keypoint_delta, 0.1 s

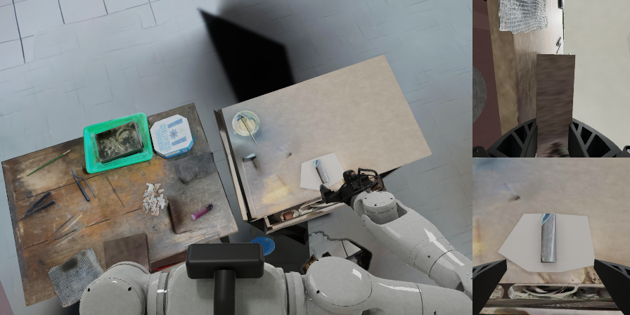R 318 1143 282, -21 81 55, 93 0 36, 88. L -347 1204 2, -30 21 93, -5 -98 21, 28. Camera 1246, -1 95 31, 100 1 0

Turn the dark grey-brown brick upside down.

R500500500496500499504500502 L502514499501500500501491504
